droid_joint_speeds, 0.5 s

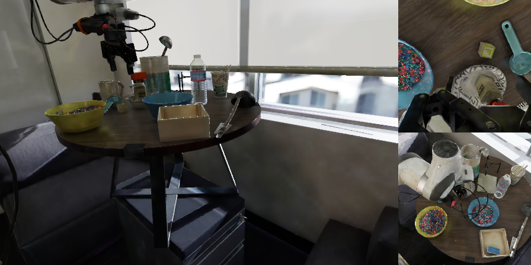R joints 11 -3 -4 -110 5 115 4, 577 90 151, 12 12 -99, -3 99 12, 88. Camera 62 -611 229, 75 55 -36, 57 -82 -5

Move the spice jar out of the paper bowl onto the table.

[0.10, 0.69, -0.01, 1.06, -0.10, -0.47, 0.28, 0.01]
